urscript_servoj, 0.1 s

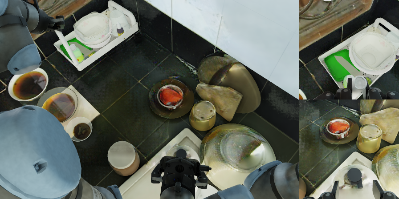R joints 21 -66 -141 -86 52 -236, 211 -20 160, 69 -6 -72, -8 -100 0, 55. L joints -62 -92 -111 -36 73 14, 625 392 277, 57 -3 -82, 11 -99 11, 19. Camera 11 -6 887, 49 10 -87, 5 -100 -9
servoj([0.3744, -1.1534, -2.4527, -1.5096, 0.8989, -4.1145]) # right
rq_move(95) # right
servoj([-1.0904, -1.6104, -1.9408, -0.6235, 1.2789, 0.2521]) # left
rq_move(201) # left

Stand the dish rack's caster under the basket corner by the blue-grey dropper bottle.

servoj([0.3012, -1.1809, -2.5924, -1.2171, 0.8395, -4.3013]) # right
rq_move(96) # right
rq_move(255) # left
